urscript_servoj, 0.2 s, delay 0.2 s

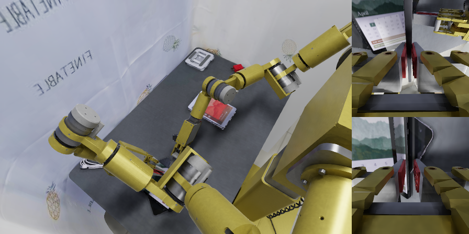R joints -62 110 -157 71 35 -60 -112, 378 188 36, -2 67 -74, -2 -74 -67, 13. L joints -135 -109 82 -82 -16 148 -17, 380 276 148, -42 -39 -82, 0 -90 43, 7. Camera 187 444 876, 32 -44 -84, -82 -58 0
servoj([-1.0797, 1.9213, -2.7478, 1.2359, 0.6090, -1.0477, -1.9481]) # right
rq_move(216) # right
servoj([-2.3579, -1.8994, 1.4234, -1.4331, -0.2803, 2.5786, -0.3041]) # left
rq_move(235) # left

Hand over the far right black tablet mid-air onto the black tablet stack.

servoj([-1.1044, 1.9652, -2.7270, 1.1677, 0.5845, -1.0287, -1.9817]) # right
rq_move(255) # right
servoj([-2.3062, -1.8412, 1.5073, -1.4640, -0.4210, 2.5438, -0.3947]) # left
rq_move(255) # left
